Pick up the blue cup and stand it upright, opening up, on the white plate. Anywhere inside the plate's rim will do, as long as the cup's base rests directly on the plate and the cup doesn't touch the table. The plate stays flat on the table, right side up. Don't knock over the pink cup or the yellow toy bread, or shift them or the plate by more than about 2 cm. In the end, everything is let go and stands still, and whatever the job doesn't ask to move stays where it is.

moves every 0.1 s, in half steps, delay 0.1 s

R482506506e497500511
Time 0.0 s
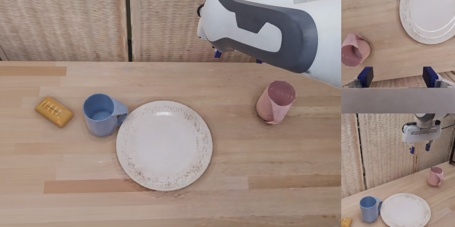C564 R554658365499600501599501490080e567551260

R432520519e488504539
R361544532e473510576
R298568530499500498500e448520605
R263586511e424534612
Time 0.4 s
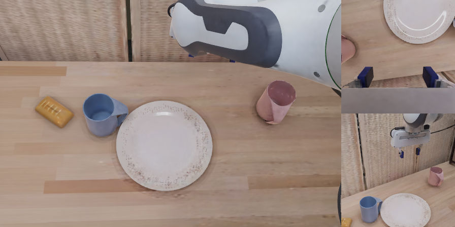C564 R528666368499600501600501490080e560554270

R249596482e404546598
R252602448e387554576
R281600427499500498500e390558553
R342578432e414550532
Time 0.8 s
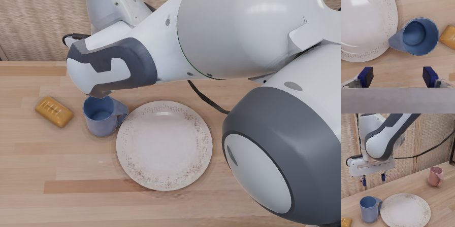C564 R477688357500600500600500491080e543563285

R410544460e451530515
R469512486e483510503
R502496503
R506494506
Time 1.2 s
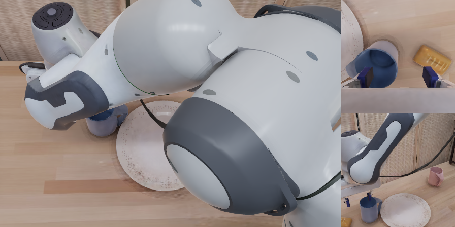C564 R466693352500600500599500490080e534568289

hold
hold
hold
hold
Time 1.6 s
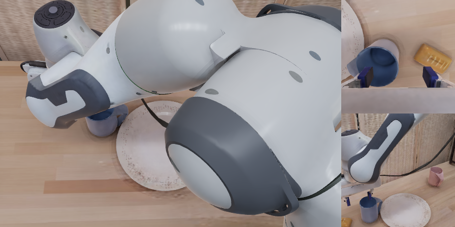C564 R466693352500600500600500490080e534568289

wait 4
R499522498500500500468
R499546498500500500468
R497562499500500500482
R497560502
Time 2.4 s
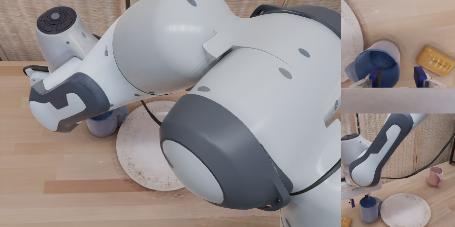C564 R466701351501600499600499490049e532570291

R495534503
R495520503
R497508502501500502460
R497504502501500502460
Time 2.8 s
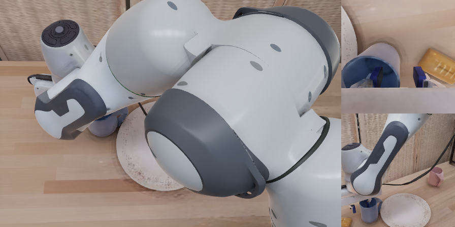C564 R466706352500600500600500490034e529573293

R498502501500500500472
R498502501500500500492
hold
hold
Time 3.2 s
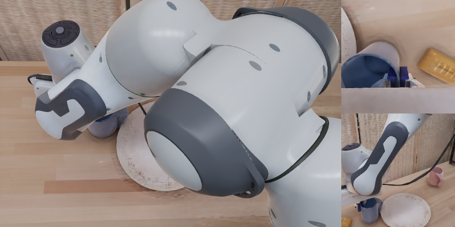C564 R466706352500600500600500490005e529574293

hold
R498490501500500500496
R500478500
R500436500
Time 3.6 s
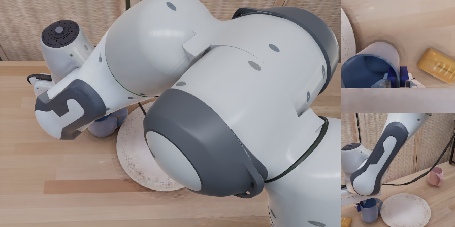C564 R465705352500600500600500490005e531572292

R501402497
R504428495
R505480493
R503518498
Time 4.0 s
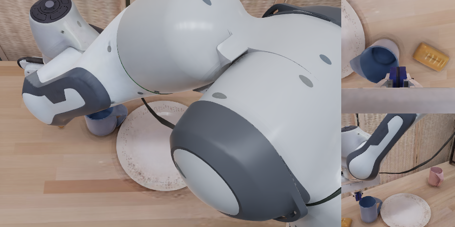C564 R465691352501600500599499490000e535567288

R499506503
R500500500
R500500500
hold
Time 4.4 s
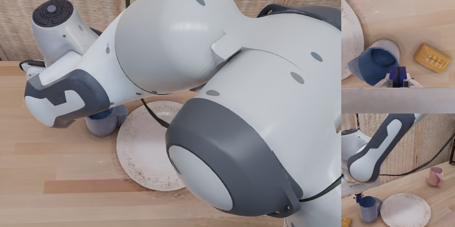C564 R465693352501600500599499490000e534568288

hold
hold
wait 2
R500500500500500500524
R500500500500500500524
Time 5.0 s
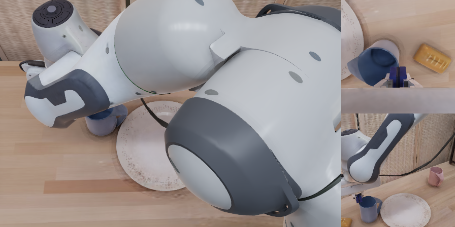C564 R465693352500600500600500490008e534568289

R500500500500500500516
hold
hold
hold
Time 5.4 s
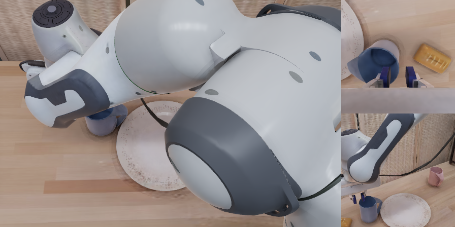C564 R465693352500600500600500490024e534568289

hold
R500522500500500500524
R499538503500500500524
R498540504501500502512
R499528505
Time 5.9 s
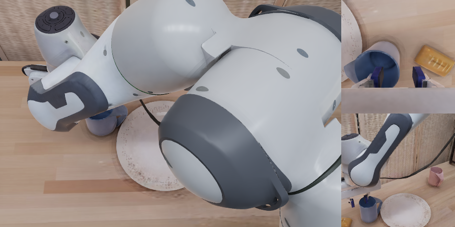C564 R465699352500600500599500490047e532570291

R499516503
R498518501
R499520503
R499516503
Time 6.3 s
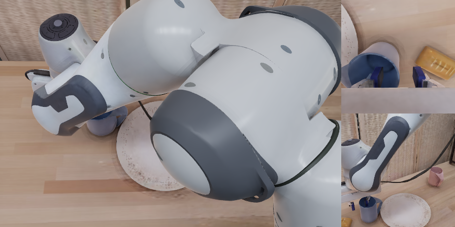C564 R465703352500600500599500490047e530572293

R499512503
R499512503
R499512503
R499510503
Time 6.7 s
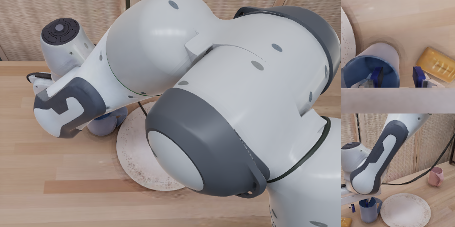C564 R465706352500600499599500490047e530574294

R499504503502500499460
R499500503502500499460
R499498503502500499474
R498500501502500499493
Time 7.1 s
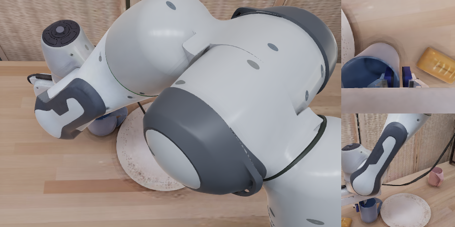C564 R465706352500600500600500490005e529574294

hold
hold
hold
R501500502500500500495
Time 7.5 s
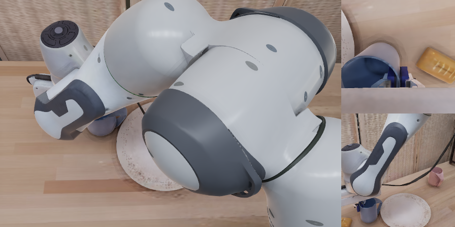C564 R465706352500600500600500490005e529574294

R500500500500500500495
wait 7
R500482500
R500464500
R502430499
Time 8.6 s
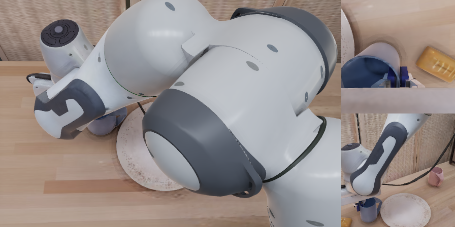C564 R465703353500600501600500490005e530572292

R502412496
R504444495
R504486495
R503514498
